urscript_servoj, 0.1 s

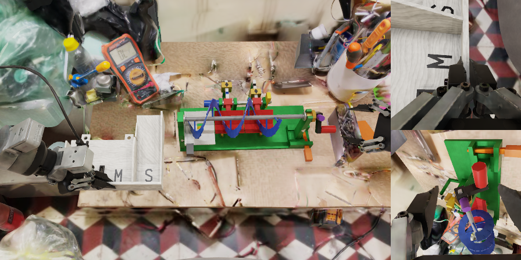R joints -66 61 43 98 152 -5 69, 460 -295 154, 50 45 -74, -87 23 -44, 62. L joints -19 -19 93 -94 -39 -9 43, 317 229 133, -5 -64 -77, -100 0 7, 6. Camera 103 46 844, 44 1 -90, 1 -100 -1
servoj([-1.1433, 1.0570, 0.7497, 1.7156, 2.6482, -0.0936, 1.1959]) # right
rq_move(84) # right
servoj([-0.3348, -0.3328, 1.6249, -1.6458, -0.6824, -0.1516, 0.7480]) # left
rq_move(239) # left

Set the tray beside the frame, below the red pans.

servoj([-1.1482, 1.0990, 0.7914, 1.7100, 2.6267, -0.0545, 1.2091]) # right
rq_move(81) # right
servoj([-0.3559, -0.2882, 1.6177, -1.7212, -0.6643, -0.1152, 0.7493]) # left
rq_move(255) # left
